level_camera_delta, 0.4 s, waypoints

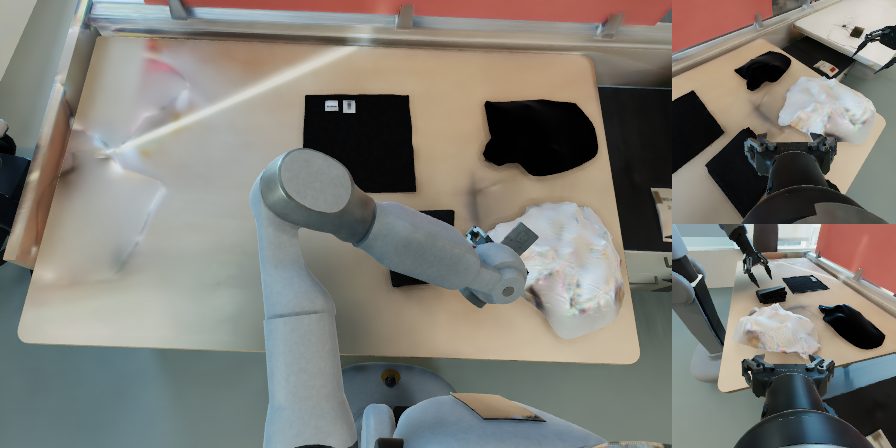R 749 945 255, -69 70 21, 29 0 96, 101. L 373 937 273, 39 84 38, 71 0 -71, 101. Camera 1092, 1 94 33, 100 -1 0

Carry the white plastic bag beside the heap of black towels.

R499500500500500500501 L501501498500500500501
